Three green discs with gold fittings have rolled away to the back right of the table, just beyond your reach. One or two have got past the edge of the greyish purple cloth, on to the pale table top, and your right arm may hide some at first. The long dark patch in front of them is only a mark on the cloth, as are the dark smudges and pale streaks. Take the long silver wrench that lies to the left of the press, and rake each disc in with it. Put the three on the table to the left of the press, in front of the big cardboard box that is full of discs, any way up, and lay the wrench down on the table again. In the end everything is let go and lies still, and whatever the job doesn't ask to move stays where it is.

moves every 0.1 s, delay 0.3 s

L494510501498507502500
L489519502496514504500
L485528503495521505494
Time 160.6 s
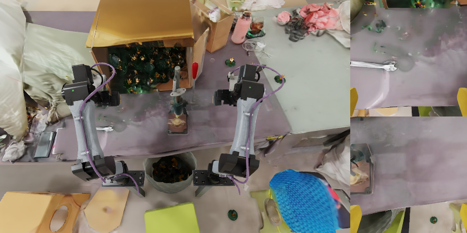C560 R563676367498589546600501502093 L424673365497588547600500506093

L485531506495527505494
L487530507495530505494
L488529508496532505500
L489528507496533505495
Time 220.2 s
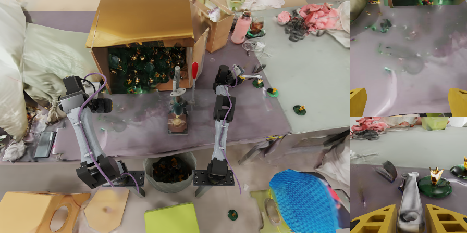C560 R615735455593513535535502406024 L415683364498586551600500503075

R490536508488490509490
R491533507489490508490
R492529507490491506490
R493528507490491506490
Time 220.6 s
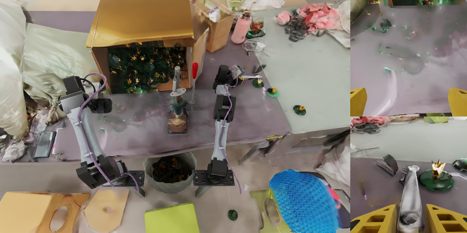C560 R615737456591518536537502407024 L415683364498586551600500503075

R493526506490491505490
R493525506491492505490
R494522505492493504490
R494520503493495503490
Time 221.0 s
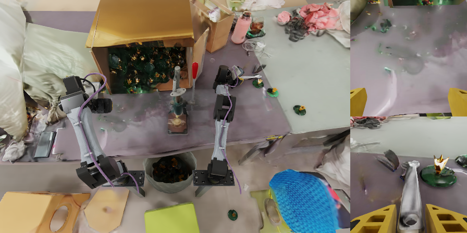C560 R614739456590521538539501408024 L415683364498586551600500503075

R495517502495496502490
R497513501496498501490
R498511500
R499508499
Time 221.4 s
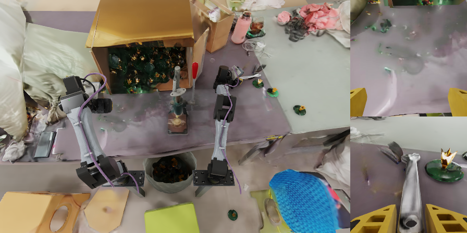C560 R613742457587525541543498410024 L415683364498586551600500503075

R499507498
R500506498
R500506498
R500505498
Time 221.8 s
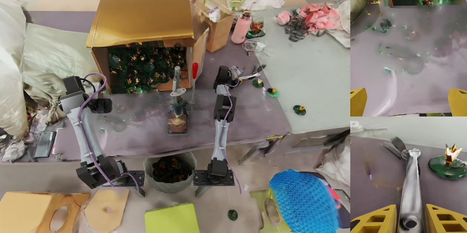C560 R613743458586527542545496411024 L415683364498586551600500503075

R500503499
hold
R501499499
R501497499
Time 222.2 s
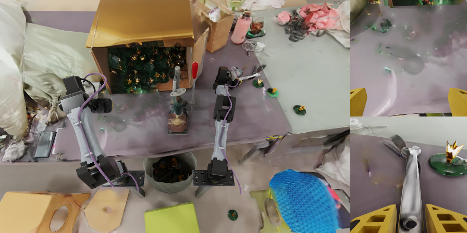C560 R613745457586528542545496411024 L415683364498586551600500503075

R501495499
R501495500
R501496500
R501496500
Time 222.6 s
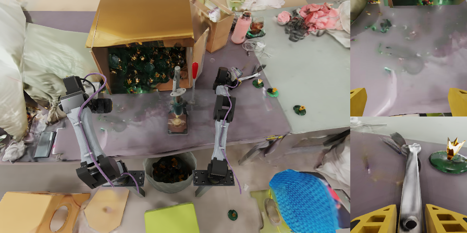C560 R613745457586528542545495411024 L415683364498586551600500503075

R500496500
R501496500
R501496500501501499529
R500496500501501499529
R500496500502501499523
R501496499
R503496498
R504498498
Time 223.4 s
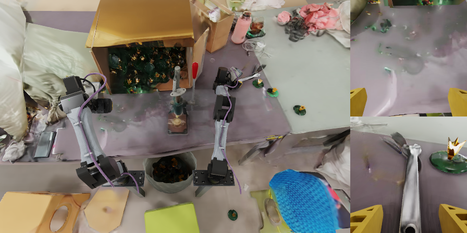C560 R612745458586528543546495411051 L415683364498586551600500503075

R504486497500501500500
R505474496
R514468492498495502500
R522461487497490503500
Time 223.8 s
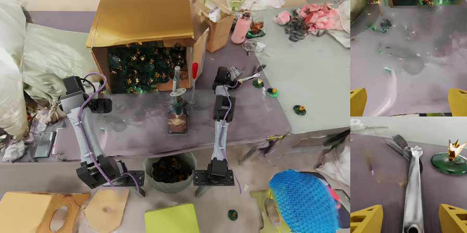C560 R612745458586527543545496411051 L415683364498586551600500503075

R531460484497483505505
R541457485501479506505
R543462487502476507506
R538471489502474507500
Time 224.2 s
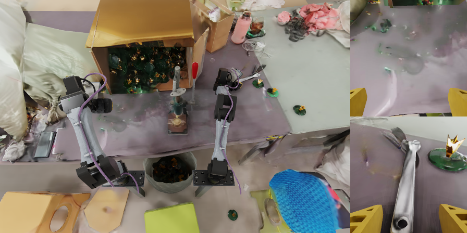C560 R614745454582533546551490415053 L415683364498586551600500503075

R518476498502478505500
R510477500502478505500
R508475501502478504500
R507472500503479504500
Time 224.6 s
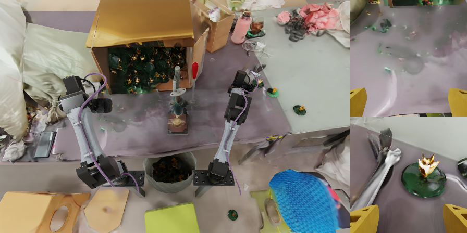C560 R632742446572541556564492423058 L415683364498586551600500503075

R506469500504483503500
R510469496503486502505
R507471496503487502505
R504473497502488502500
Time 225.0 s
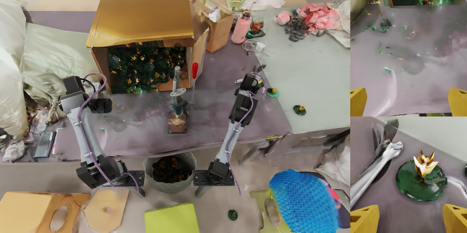C560 R635744445561546565575494434058 L415683364498586551600500503075

R502474497502489502500
R502474496502490502500
R503474496501490503500
R504474495501491503500
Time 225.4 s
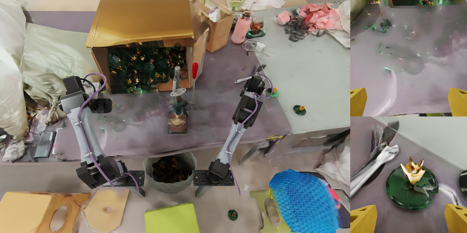C560 R639743444555546570580495440062 L415683364498586551600500503075

R504472495501492502500
R502469498503493501500
R499467501503494501500
R498466502504495500500
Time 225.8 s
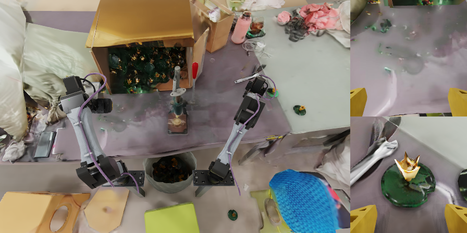C560 R641745442550549571583496445062 L416683364498586551600500503075

R498466502504496500500
R499465502504496500500
R500467502504497500500
R501475501503498500500
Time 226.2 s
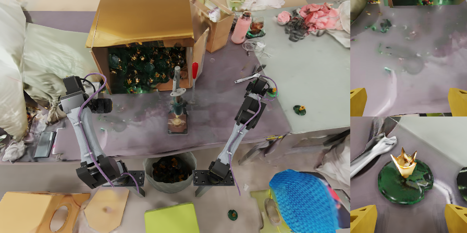C560 R641745442548550572585496447062 L415683364498586551600500503075

R501489500
hold
R499507500
R500505500
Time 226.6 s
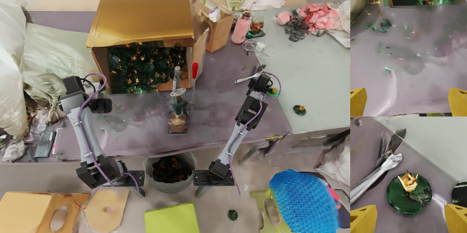C560 R641735443546547576586498449062 L415683364498586551600500503075

R500504500
R500504501
R500504501
R501503501
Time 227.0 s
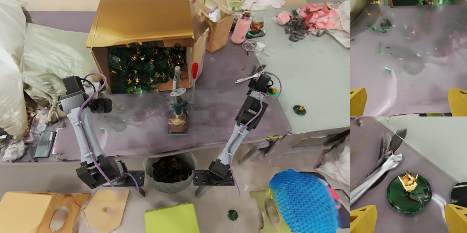C560 R641736443545548575586498449062 L415683364498586551600500503075

R500504500
R500505500
R500506500
R500506500
R504510506
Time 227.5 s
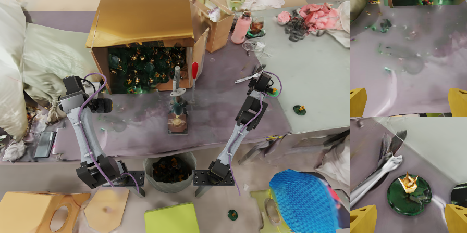C560 R641735443545547576586498449062 L415683364498586551600500503075

R507514512
R510520518
R509530516497500502500
R506535513495500503500
R502532506495500503500
R501527505495500503492
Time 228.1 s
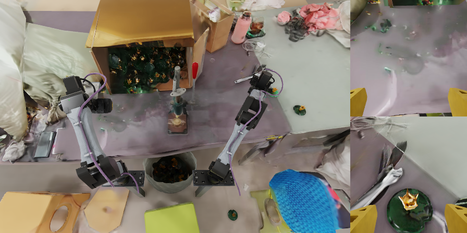C560 R645733449547542578586498449062 L415683364498586551600500503075

R502522505496501502492
R503520507497501502495
R502524504496501502500
R501526502496501503500
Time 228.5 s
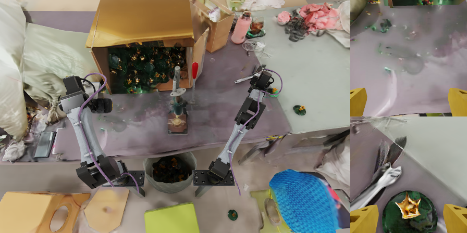C560 R647737452546544577586498449055 L415683364498586551600500503075

R501527501495501503500
R502526502496501503500
R502524502496501502500
R500523500496501502500
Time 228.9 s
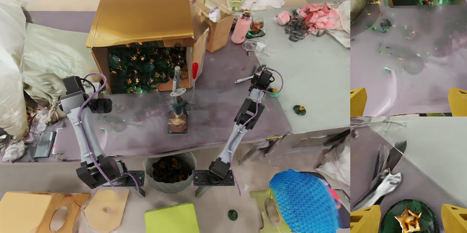C560 R648738454546544577586498449055 L415683364498586551600500503075

R498523498496501503500
R498521497496500503500
R498519498496501502500
R498519498497501502500
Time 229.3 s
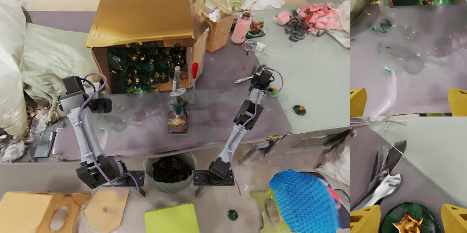C560 R649740456546544577586498449055 L415683364498586551600500503075

R498519498497501502500
R499518497497501502500
R499514498497500502500
R499507499
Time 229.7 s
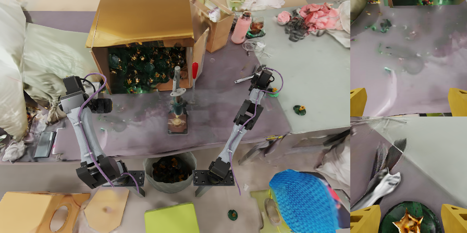C560 R649741456546545577586498449055 L415683364498586551600500503075

hold
R501495501
R501494501
R501495501
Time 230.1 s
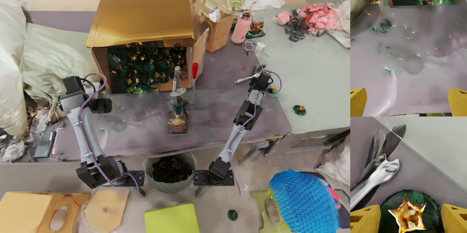C560 R648746455545549575586498449055 L415683364498586551600500503075

R500497501
R500497500
R500498500
hold
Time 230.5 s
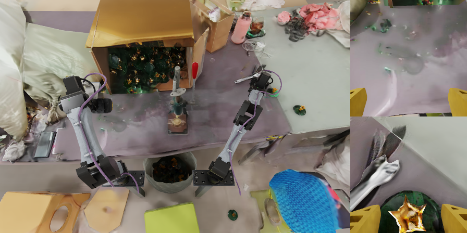C560 R648745455545548575586498449055 L415683364498586551600500503075

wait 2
R500498500501500499460
R500498500501500499460
R500498500501500500464
R500500500500500500475
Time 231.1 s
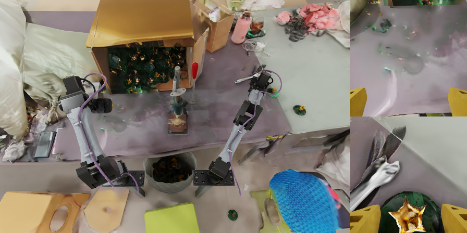C560 R648745455545548575586498449035 L415683364498586551600500503075

R500499500500500500475
R500499500500500500475
hold
hold
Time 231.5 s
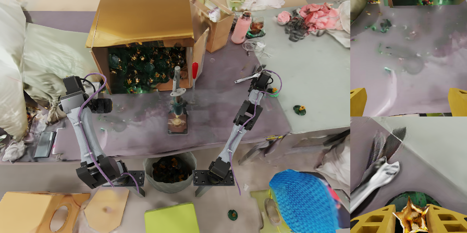C560 R648745455545548575586498449025 L415683364498586551600500503075

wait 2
R495480494
R490461488
R480455480499499500490
R476450478501497499490
R474448481504496497490
R471451485506495495490
R467459487506494495490
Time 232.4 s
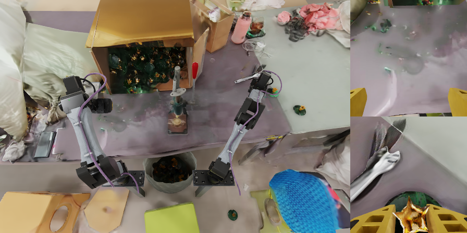C560 R642741445543555571586498449025 L415683364498586551600500503075

R463466487506493495490
R462469487506492495490
R463468486506491495490
R464466487507491495490
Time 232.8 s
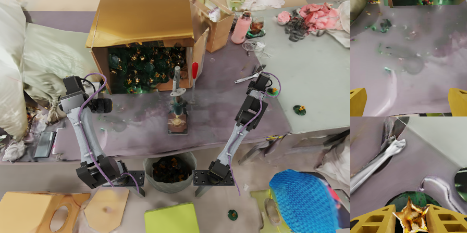C560 R634738437541556572587498451025 L415683364498586551600500503075

R464465487507491495490
R463466488507491495490
R462469487506491496490
R462471487506491496490
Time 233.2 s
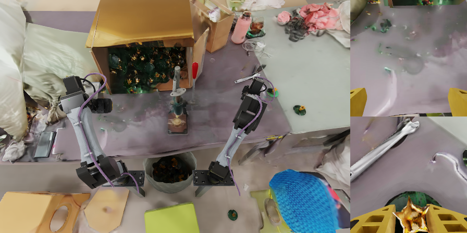C560 R623737428537558573590497456025 L415683364498586551600500503075

R462473485505491497490
R463474485505492497490
R462475484505492497490
R462476484505491497490
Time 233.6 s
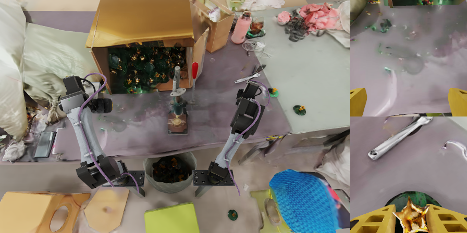C560 R611735420533558575592497462025 L415683364498586551600500503075

R462478484505491497490
R462479484505492497490
R462480483504492498490
R462481483504492498490
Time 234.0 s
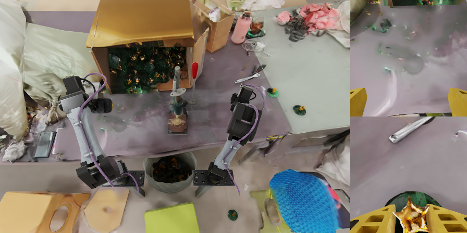C560 R598733410528559576595497468025 L415683364498586551600500503075

R464482482504493498490
R463484480503493498490
R464486480502493499490
R464486479502494499490
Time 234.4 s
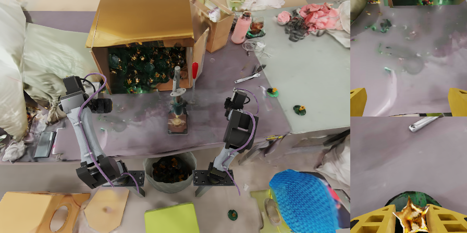C560 R587731403523559578597497474025 L415683364498586551600500503075

R464490477501495499490
R464494474499495500490
R465497472498496501490
R467498471497497501490
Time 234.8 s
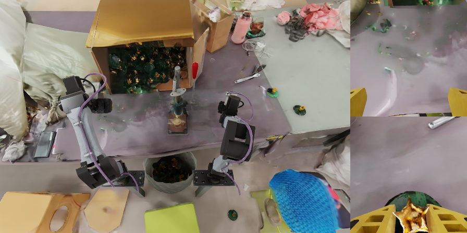C560 R573727395515557581599496484025 L415683364498586551600500503075

R467500471497498501490
R467501471496498501490
R468503470495499501490
R469503470495499501490
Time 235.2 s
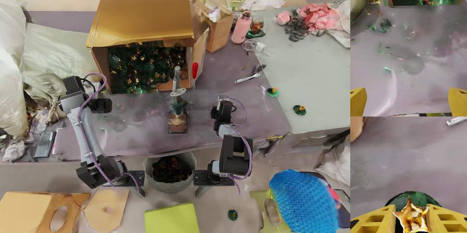C560 R563726388510556582599496491025 L415683364498586551600500503075

R469504469495500501490
R470505468495500501490
R471506468494501501490
R473506469494502501490
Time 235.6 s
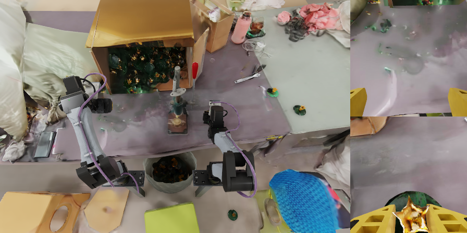C560 R548725378503557582600496499025 L415683364498586551600500503075

R473506470494502500490
R475507469494503499490
R475507470495504499490
R477506471496504499490
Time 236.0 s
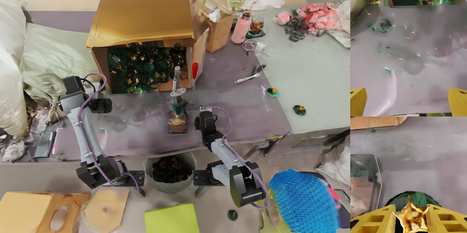C560 R537724371497559581600498505025 L415683364498586551600500503075

R478503474497505499490
R477499477498506499490
R475496481499506499490
R473493484500507499490
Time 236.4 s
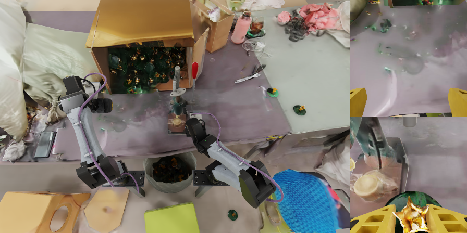C560 R524726361492562578599498511025 L415683364498586551600500503075

R471491490501508500490
R469491494502508500490
R469491497502508499490
R469492505504506500490
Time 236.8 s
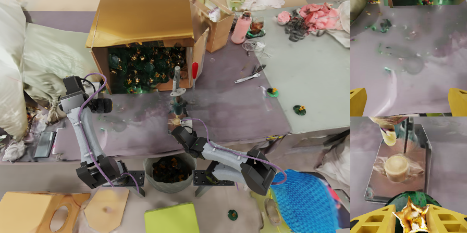C560 R512727354491564576599498514025 L415683364498586551600500503075

R468492513505503500490
R468493519505501500490
R462492525507498502490
R458490529508496503490
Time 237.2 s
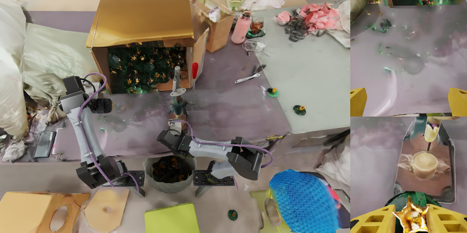C560 R501728353492565576599497513025 L415683364498586551600500503075

R457490531508494502490
R456490533507492502490
R456491535507490503490
R457492535506489503490
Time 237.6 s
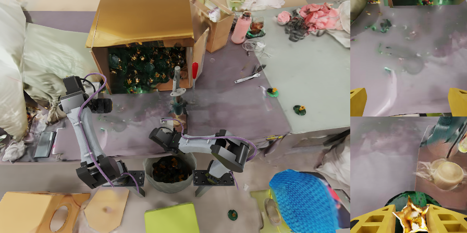C560 R489730358489562577599497516025 L415683364498586551600500503075

R457494535506488502490
R455493536506487502490
R455493536507487503490
R456494536507487503490
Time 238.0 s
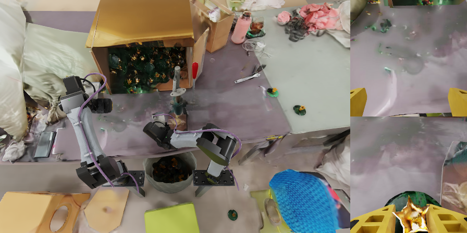C560 R478731367482559578597498524025 L415683364498586551600500503075

R456494537506487503490
R456494537506486503490
R457494538506486503490
R458496537506486503490
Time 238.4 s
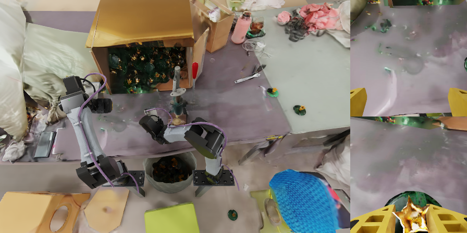C560 R467733377473556578594498535025 L415683364498586551600500503075

R458497536506486502490
R458499536506486502490
R459501535506486502490
R462503533506487502490
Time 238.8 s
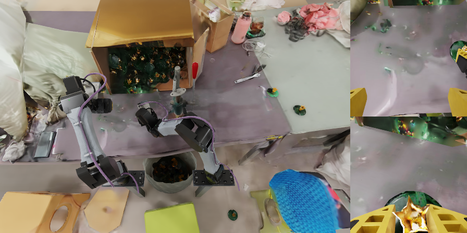C560 R456734388463553576589498545025 L415683364498586551600500503075

R474502523505490502490
R479504518504492502490
R481506516504494502490
R480506519504495503490
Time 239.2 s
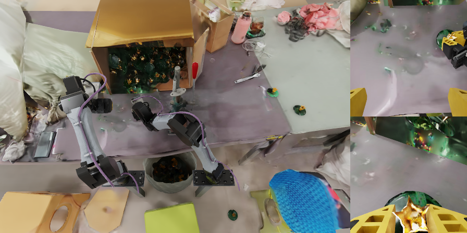C560 R446737397455550574585497553025 L415683364498586551600500503075

R484505516503496502490
R488505514503497502490
R489503512503497502490
R489503512503498502490
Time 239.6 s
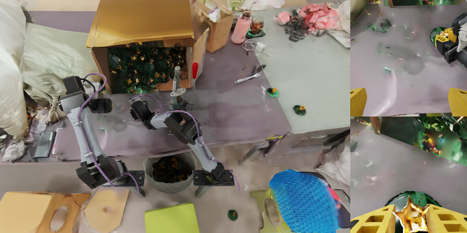C560 R443741399452550572582497557025 L415683364498586551600500503075

R490504512503498502490
R490504512503498502490
R491504512503498502490
R491503512503498502490
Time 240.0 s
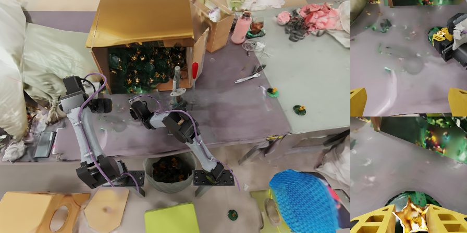C560 R441743401451550572582497557025 L415683364498586551600500503075

R492500510503499502490
R493498509503499502490
R493496508503499502490
R493496508503499502490
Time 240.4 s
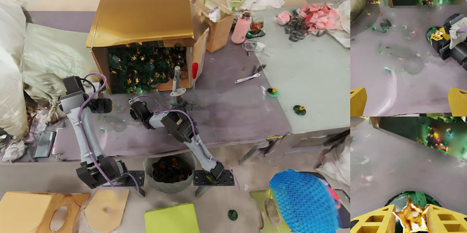C560 R441745402451550572582497558025 L415683364498586551600500503075

R493497508502499502490
R493497508502499502490
R495498506
R498499504
R500500502
